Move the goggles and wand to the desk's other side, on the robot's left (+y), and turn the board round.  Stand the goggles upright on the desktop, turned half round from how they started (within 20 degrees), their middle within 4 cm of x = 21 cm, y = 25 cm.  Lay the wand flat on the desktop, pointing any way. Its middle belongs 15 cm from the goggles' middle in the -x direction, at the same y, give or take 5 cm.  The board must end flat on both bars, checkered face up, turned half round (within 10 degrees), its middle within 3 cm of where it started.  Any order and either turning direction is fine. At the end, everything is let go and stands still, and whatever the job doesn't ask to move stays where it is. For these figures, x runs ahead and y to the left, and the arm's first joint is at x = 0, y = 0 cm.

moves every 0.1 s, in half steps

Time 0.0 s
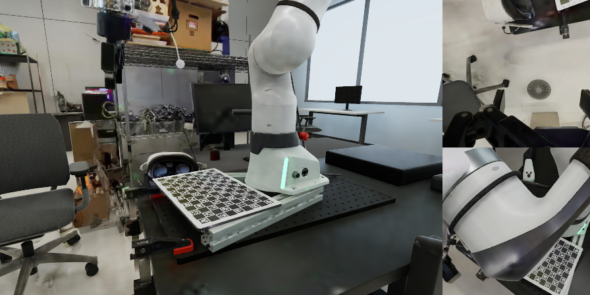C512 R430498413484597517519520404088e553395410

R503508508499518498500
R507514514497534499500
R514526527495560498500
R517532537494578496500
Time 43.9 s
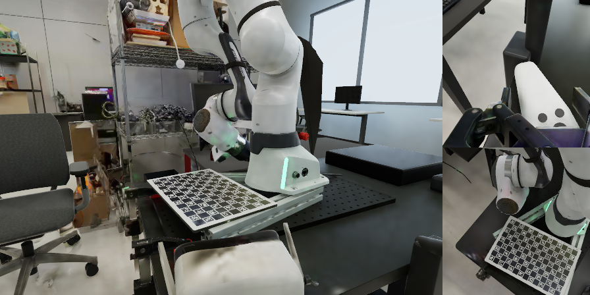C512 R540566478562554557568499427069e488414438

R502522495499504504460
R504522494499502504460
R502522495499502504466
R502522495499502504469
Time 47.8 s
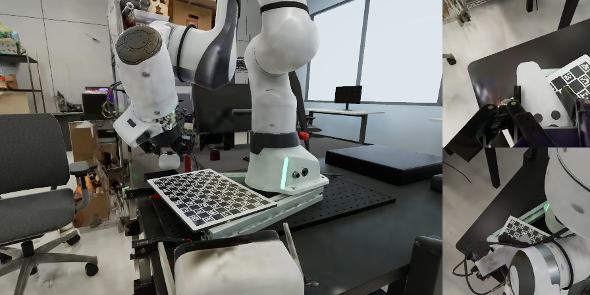C512 R466542407494569572600503506051e519394397

R515464315494438496490
R534466317494438496490
R550466320494438496490
R571468325494440496490
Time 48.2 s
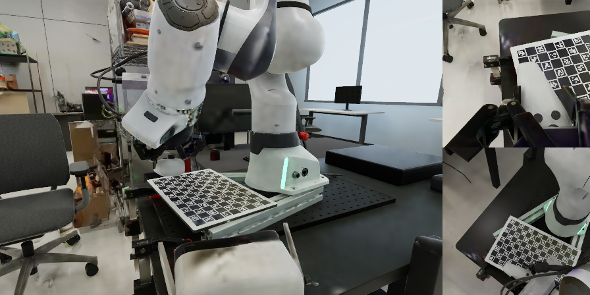C512 R470539380473572564593503536051e528394394

R586470331494440494490
R604470341496440493490
R618472351495440491490
R635472365495440491490
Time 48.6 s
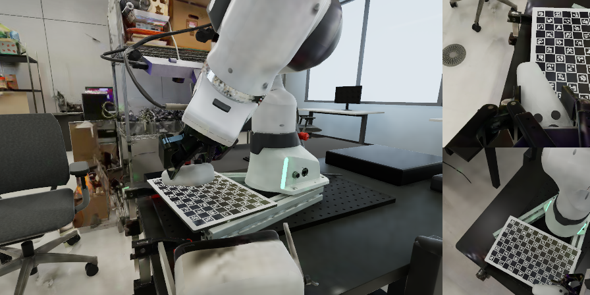C512 R484536357457575551578502563051e537394395

R645474376497440491490
R658474395497438491490
R667476408497440492490
R673478432499440492490
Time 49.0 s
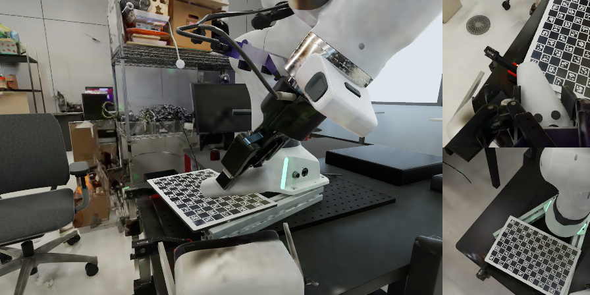C512 R506534342447577534555501583051e545394400

R677480449500440494490
R671490475501442496490
R666498491501444497490
R647522510501452497490
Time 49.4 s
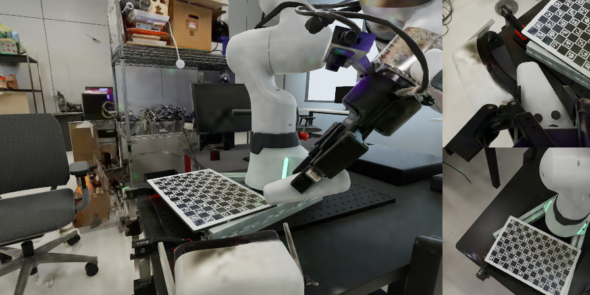C512 R530533337440578517528501596051e550394405

R632542520501460497490
R603570524501472496490
R582596524500482494490
R557614518503492490490
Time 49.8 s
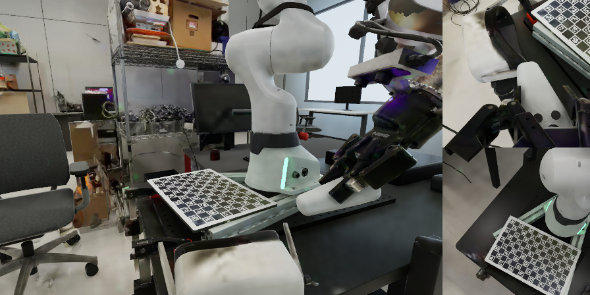C512 R541539339433575504510504599051e548395399

R548628515506500485490
R542628511509506482490
R539624508509510484490
R531606504509510489490
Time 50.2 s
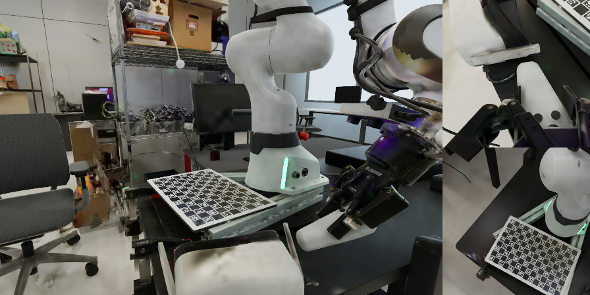C512 R542554339437578503508502600051e534400373

R526592502506508494490
R523572500503506497490
R521558499
R518544498
